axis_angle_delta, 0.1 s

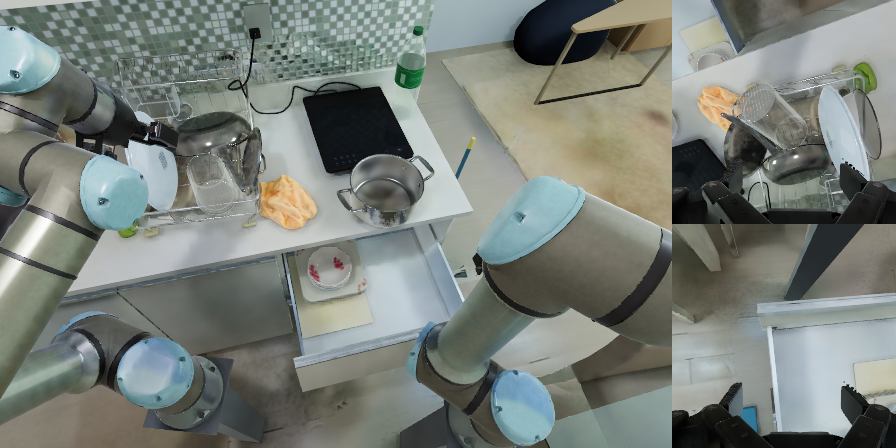R 369 -402 11, -13 7 -99, -21 97 10, 88. L 368 391 407, 46 -1 -89, 1 100 0, 88. Camera -130 3 949, 55 3 -84, 8 -100 2

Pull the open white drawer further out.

right position: -5.5 3.0 -7.8; rotation: -0.06 0.87 0.49 10.1
